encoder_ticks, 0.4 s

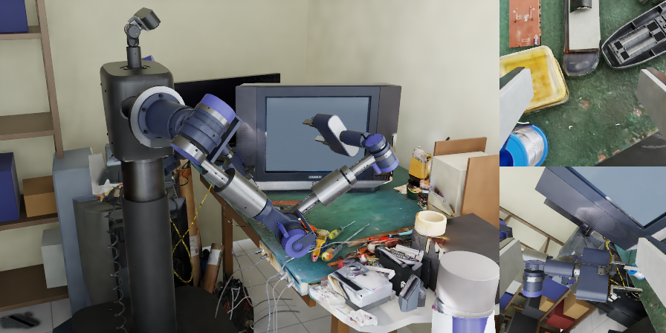R joints 134 -77 -69 -79 88 109 -3, 491 -159 384, -11 98 -14, 61 -5 -79, 70. L joints 69 94 -35 -111 12 104 -39, 383 92 87, 53 -18 -83, -46 -88 -10, 62. Camera -344 -1654 876, 35 87 -34, 93 -38 0
3577,1171,1264,1147,3054,3283,2019,70,2832,3120,1655,781,2179,3236,1603,62

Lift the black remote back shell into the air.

3528,1225,1338,1057,3196,3297,1893,70,2832,3120,1655,781,2179,3236,1603,62
